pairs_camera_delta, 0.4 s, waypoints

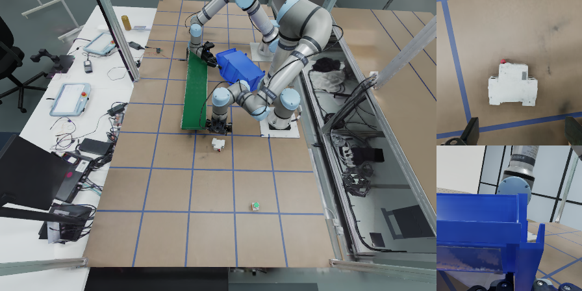R 21 -559 1343, 71 65 -26, -66 50 -57, 14. L 0 -70 1087, -4 48 88, -99 -16 4, 88. Camera 1035, 4 -48 -88

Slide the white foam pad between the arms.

R: position x=+0 y=-1 z=+1 rotation rx=+0.1 ry=-0.2 rz=+0.3 grip=-14 | L: position x=+0 y=+0 z=+0 rotation rx=+0.0 ry=+0.1 rz=+0.0
